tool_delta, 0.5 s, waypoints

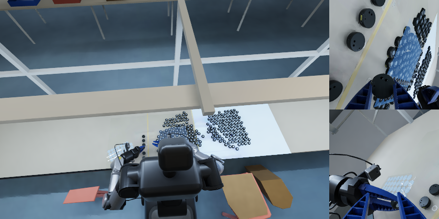R -105 1275 382, -98 -3 21, 12 73 67, 36. L -202 1343 361, 61 55 56, 33 -83 45, 25. Camera 1420, -1 87 49, 100 1 0

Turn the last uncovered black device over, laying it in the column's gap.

R506498484498498499501 L506481509513506531489
